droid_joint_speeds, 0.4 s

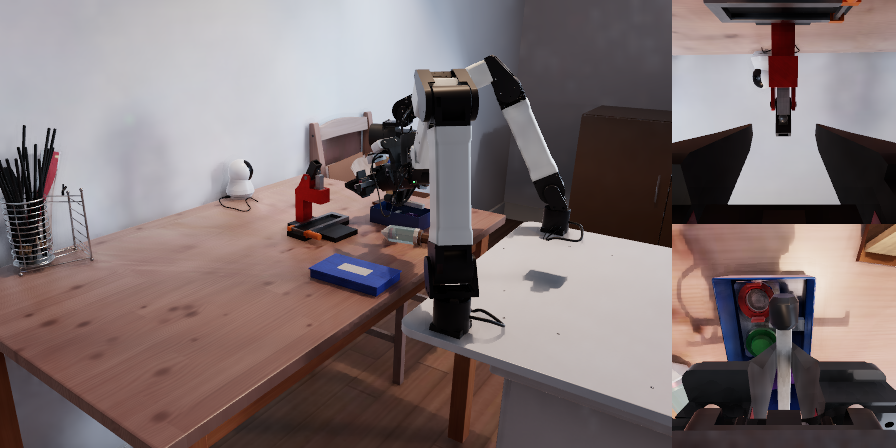R joints 17 119 90 -62 2 20, 369 -183 54, -1 0 -100, -3 -100 0, 12. L joints -52 104 53 31 -45 -15, 385 15 145, 96 -8 -28, 9 100 0, 47. Camera -343 1109 502, 55 -77 -33, -81 -58 1

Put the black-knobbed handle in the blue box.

[0.00, 0.03, -0.05, 0.08, 0.00, 0.00, 1.00, 0.00, 0.00, 0.00, 0.00, 0.00, 0.00, 0.46]
